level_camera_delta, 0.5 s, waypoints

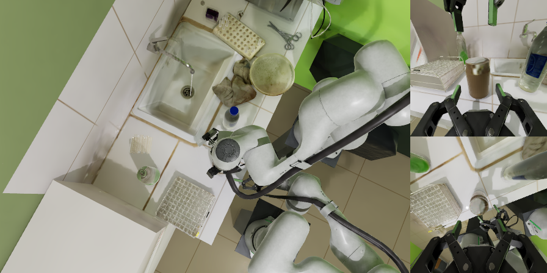R 73 1325 126, 2 100 -1, 75 -1 66, 91. L 123 1455 120, -97 6 23, 23 0 97, 91. Camera 1526, 0 99 17, 100 0 0

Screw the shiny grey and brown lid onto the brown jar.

R500451503501500501499 L541446491501501501500
